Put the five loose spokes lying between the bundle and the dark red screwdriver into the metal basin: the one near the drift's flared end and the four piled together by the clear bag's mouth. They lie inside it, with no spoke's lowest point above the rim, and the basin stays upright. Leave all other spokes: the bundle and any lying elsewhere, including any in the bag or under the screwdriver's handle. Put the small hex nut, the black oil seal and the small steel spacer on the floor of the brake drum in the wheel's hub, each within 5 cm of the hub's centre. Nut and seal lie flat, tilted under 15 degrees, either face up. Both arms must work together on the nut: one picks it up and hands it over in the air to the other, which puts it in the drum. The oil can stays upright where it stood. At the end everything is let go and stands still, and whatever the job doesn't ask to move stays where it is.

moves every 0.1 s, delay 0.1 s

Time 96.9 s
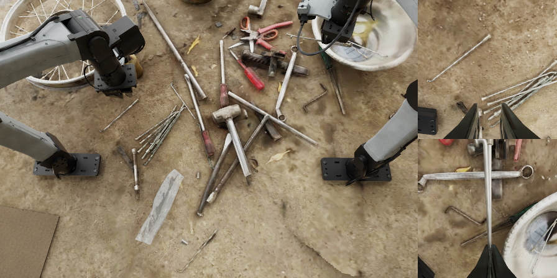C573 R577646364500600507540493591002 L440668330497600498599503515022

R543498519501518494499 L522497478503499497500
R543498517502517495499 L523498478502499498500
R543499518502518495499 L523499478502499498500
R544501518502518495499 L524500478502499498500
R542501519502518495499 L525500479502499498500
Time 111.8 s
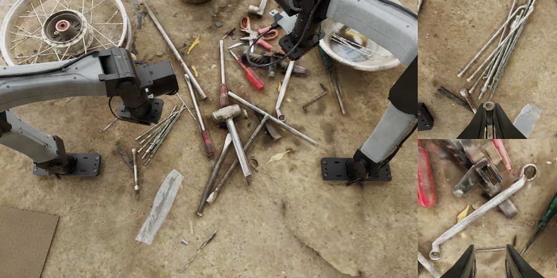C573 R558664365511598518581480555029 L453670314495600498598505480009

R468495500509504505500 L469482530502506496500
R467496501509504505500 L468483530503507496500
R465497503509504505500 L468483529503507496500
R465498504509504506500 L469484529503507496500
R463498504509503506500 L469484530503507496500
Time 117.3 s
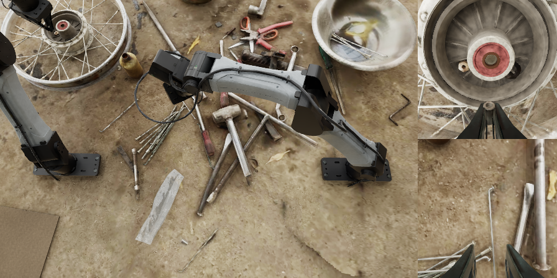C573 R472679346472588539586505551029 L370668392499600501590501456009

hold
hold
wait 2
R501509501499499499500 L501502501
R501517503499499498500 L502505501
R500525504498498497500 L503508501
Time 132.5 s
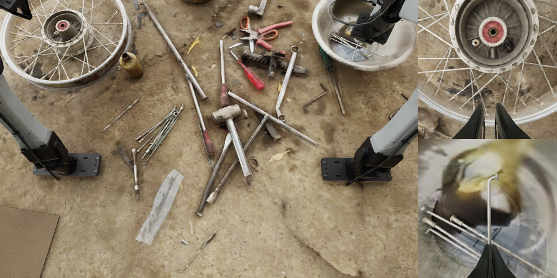C573 R624682395518592534590499456001 L368648386497599513590509457013

hold
hold
R500499500500501500529
R500499500500501500529
R500499500500501500520
hold
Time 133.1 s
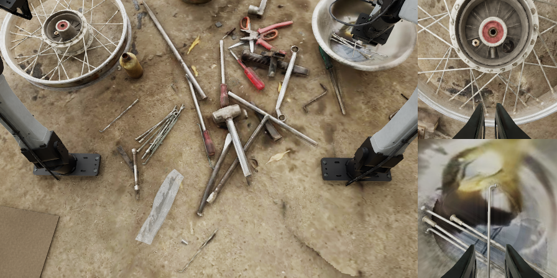C573 R624682395518592534590499456029 L368648386497599513590509457013

hold
hold
hold
hold
R501491499
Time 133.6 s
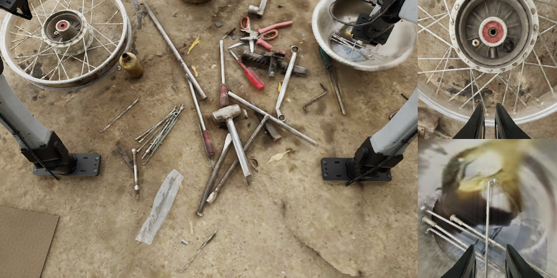C573 R624682395518592534590499455029 L368648386497599513590509457013

R501483499
R500472496
R499462495
R498455490
R498447486503500499500
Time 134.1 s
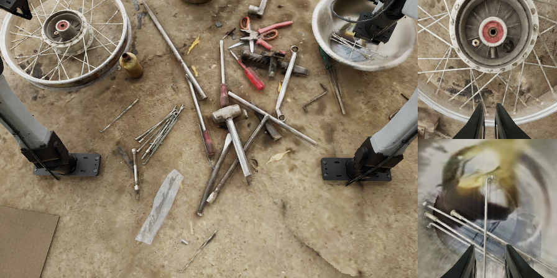C573 R624677393517593531589498455029 L368648386497599513590509457013

R498446482503500499500
R498448478
R497454472
R496458468
R495463464
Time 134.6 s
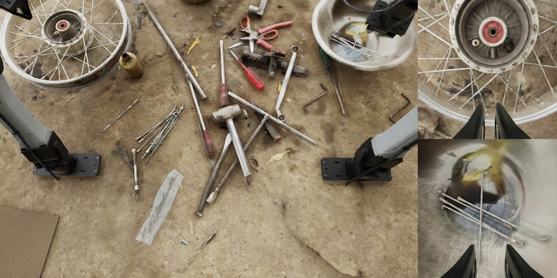C573 R623663387518593533589499455029 L368648386497599513590509457013

R494467461
R494474461
R494482464
R494486471
R495491477
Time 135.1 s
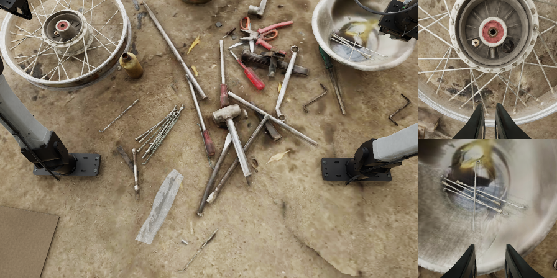C573 R622651375518592535589500454029 L368648386497599513590509457013

R496491481
R496492482
R497491484
R497491485
R497491486
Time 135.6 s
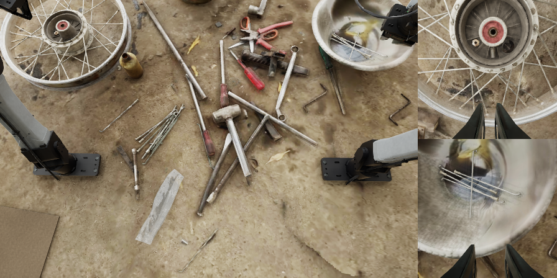C573 R621649370517593534589500455029 L368648386497599513590509457013

R497492486
R497493486
R498494489
R499495491
R499496493
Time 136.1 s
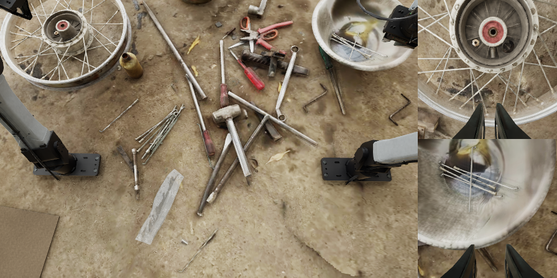C573 R620647367517593534589500455029 L368648386497599513590509457013

R499496494
R499496494
R499496495
R500496496
R500498497
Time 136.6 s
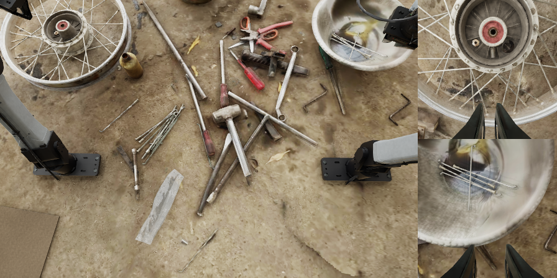C573 R620647366518592534589499455029 L368648386497599513590509457013

hold
hold
hold
hold
hold
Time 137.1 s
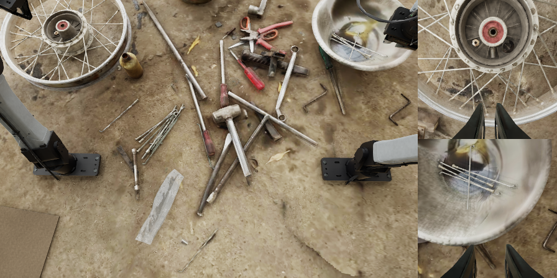C573 R620647365518592534589499455029 L368648386497599513590509457013

hold
hold
hold
hold
hold
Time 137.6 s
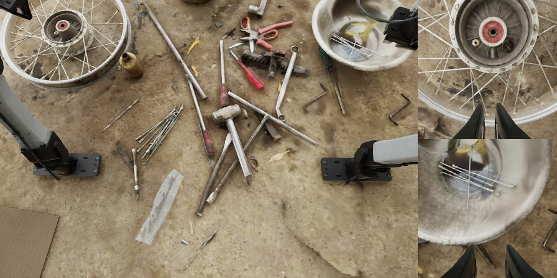C573 R620647365518592534589499455029 L368648386497599513590509457013

hold
hold
hold
hold
hold
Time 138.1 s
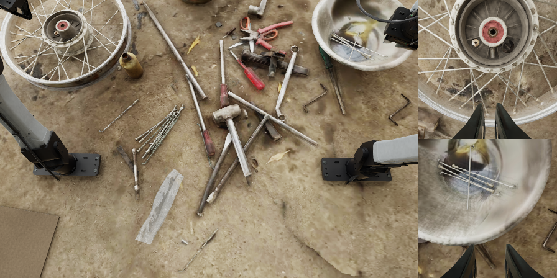C573 R620647365518592534589499455029 L368648386497599513590509457013

done
